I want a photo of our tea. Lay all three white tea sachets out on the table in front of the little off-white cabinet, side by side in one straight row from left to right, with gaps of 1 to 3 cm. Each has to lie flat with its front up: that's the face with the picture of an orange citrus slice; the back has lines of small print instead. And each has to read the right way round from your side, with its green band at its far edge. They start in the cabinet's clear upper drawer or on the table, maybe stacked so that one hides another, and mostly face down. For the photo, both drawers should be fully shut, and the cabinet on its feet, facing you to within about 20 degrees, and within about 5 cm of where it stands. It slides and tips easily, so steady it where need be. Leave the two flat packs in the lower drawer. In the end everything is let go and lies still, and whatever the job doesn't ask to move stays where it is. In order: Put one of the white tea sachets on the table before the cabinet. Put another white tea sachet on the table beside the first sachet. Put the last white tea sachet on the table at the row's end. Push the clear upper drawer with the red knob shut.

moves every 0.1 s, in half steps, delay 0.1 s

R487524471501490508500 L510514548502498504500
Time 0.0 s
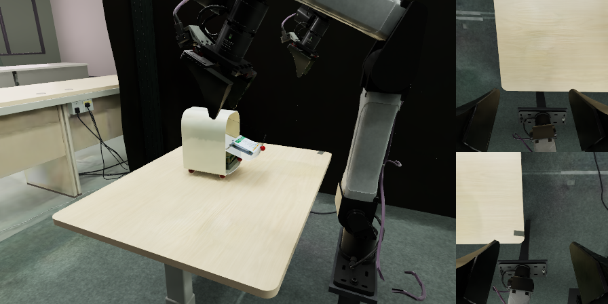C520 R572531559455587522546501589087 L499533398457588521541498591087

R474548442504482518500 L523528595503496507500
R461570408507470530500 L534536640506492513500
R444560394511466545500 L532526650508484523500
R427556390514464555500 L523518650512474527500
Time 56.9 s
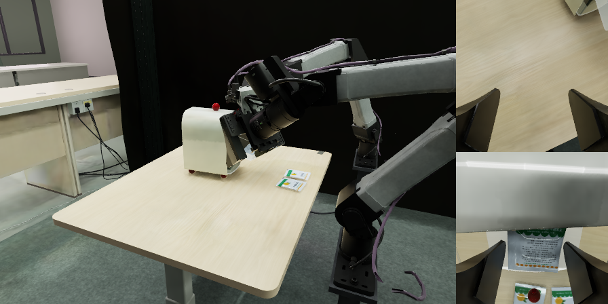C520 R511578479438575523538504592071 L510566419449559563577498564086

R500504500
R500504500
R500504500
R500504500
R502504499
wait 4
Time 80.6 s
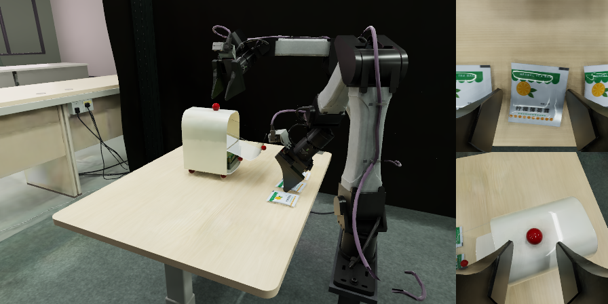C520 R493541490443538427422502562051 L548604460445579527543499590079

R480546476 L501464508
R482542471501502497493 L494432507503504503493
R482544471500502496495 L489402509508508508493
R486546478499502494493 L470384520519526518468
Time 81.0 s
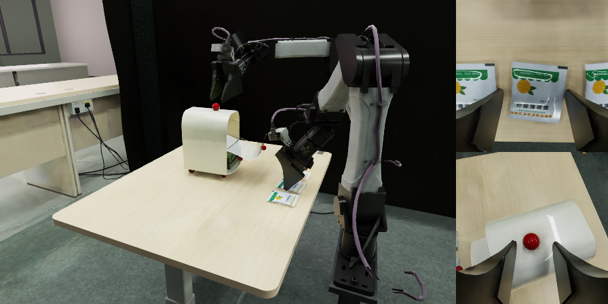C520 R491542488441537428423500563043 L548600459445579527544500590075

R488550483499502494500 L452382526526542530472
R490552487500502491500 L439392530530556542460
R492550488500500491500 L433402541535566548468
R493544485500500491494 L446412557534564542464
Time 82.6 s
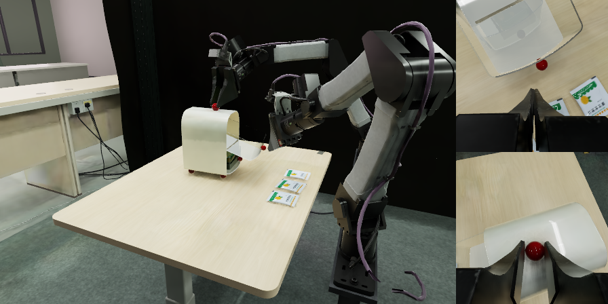C520 R489546485441537428423501564024 L533576464448550569580500560000

R502514504 L500490504
R503514503 L498492501
R503514503 L498494501
R503514503
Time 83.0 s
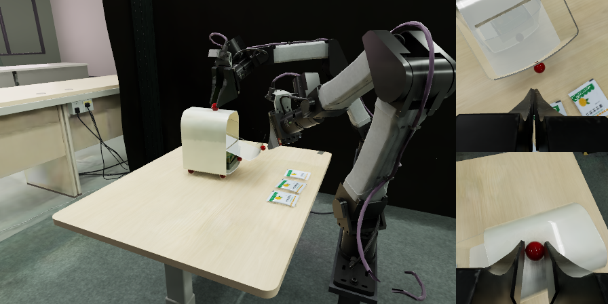C520 R489546485441536428423501563024 L533575465448549570580499560000

R503514503502500495490
R503514503502500495490
R503512503502500495490
R503512503502500495490
R503512503502500495490
R503512503
R503512503
R504512500
R504512500502500495490
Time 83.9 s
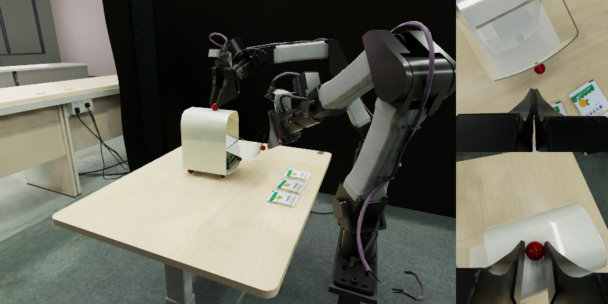C520 R489546485441536428423501563024 L533574465447548570579499561000

R504512500502500495490 L484504507
R503512503502500495490 L465508515
R503512503 L450508525
R503512503 L440512531
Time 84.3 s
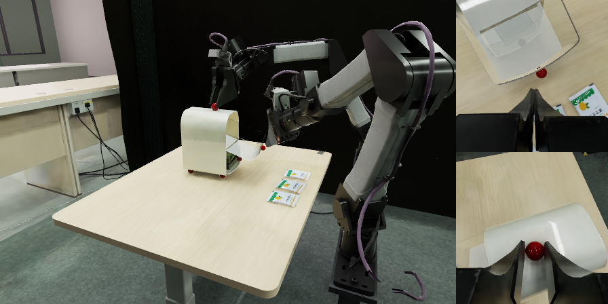C520 R489546485441536428423501563024 L530573466446547569578499562000

R503512503 L439512536497508497500
R503512503 L440506538497510499500
R503512503502500495490 L438500538500508500500
R504512500502500495490 L446502537500508500500
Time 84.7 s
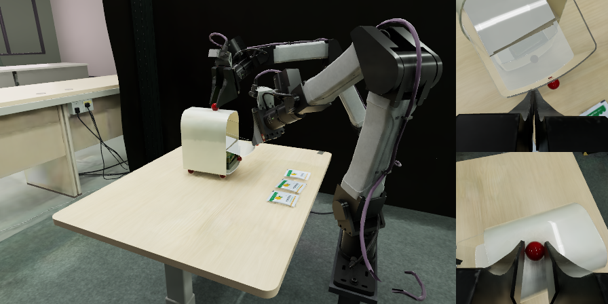C520 R489546485441536428423501563024 L520573470445549568577498563000

R503512501 L457506532500508500500
R503510501 L464510527498508501500
R503510503 L469512523498508501500
R503510503 L470512522497508499500
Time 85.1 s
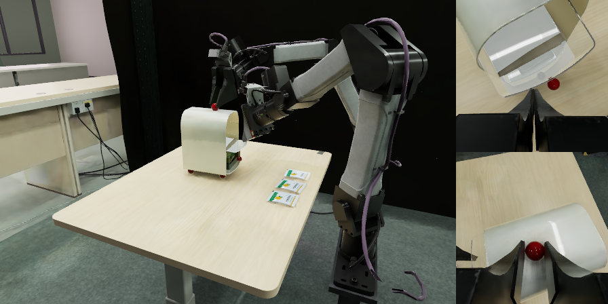C520 R489546485441536428423501563024 L514571473445548568577499563000

R503510503 L475514518499508498500
R503510501 L479514516499508498500
R503510501 L481516515497506499500
R503510501 L481516515497506499500
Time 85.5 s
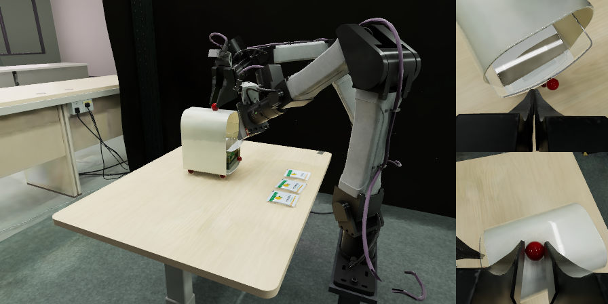C520 R489546485441536428423501563024 L511570475446548569578498563000

R503510503 L480518513497506499500
R502510504 L481520511497506499500
R502510504 L484520509497506499500
R503510503 L489522509497506499500
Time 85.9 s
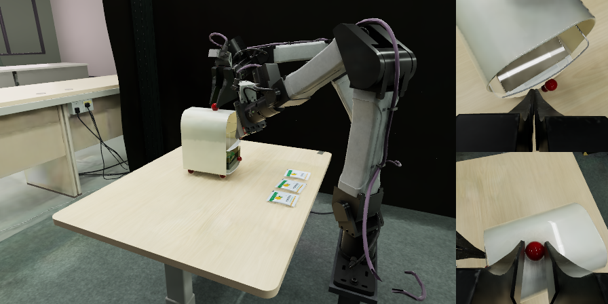C520 R489546485441536428423501563024 L509570476446547569578499562000

R503510501 L490522507
R503510501 L490522507
R503510501 L490522507
R503510503 L490522507
R503510503 L492518506
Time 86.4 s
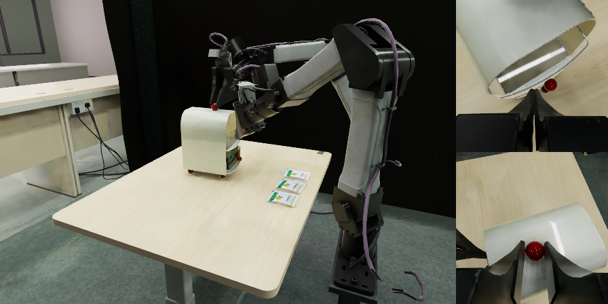C520 R489546485441536428423501563024 L509571476447548570579498561000

R503510503 L491508504
R503510501 L492500501
R503510501 L491496500
R503510501 L491496500
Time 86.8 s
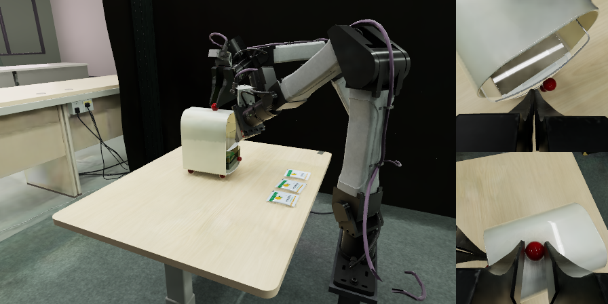C520 R489546485441536428423501564024 L509573477450550571581498559000

R503510503 L491496500
R503510501 L491496500
R503510501 L491496500
R503510501 L491496500
R503510501 L493496499
R503510501 L493496499
R504510500 L495496498
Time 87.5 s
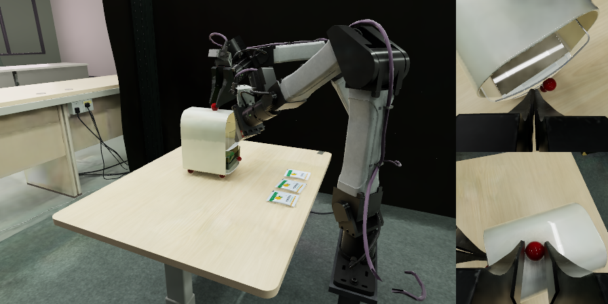C520 R489546485441536428423501564024 L509573477450549571581498559000

R504510500 L495496498
R504510500 L495496498
R504510500 L497496497
R506510499 L497496497
R504510500 L495496498
R504510500 L497496497
R504510500 L497496499
R504510500 L497496497
R504510500 L497498497
R506510499 L497498499
R506510499 L497498499
R506510499502500495514 L523494483500496500514
R506510499502500495506 L547490468499496498506
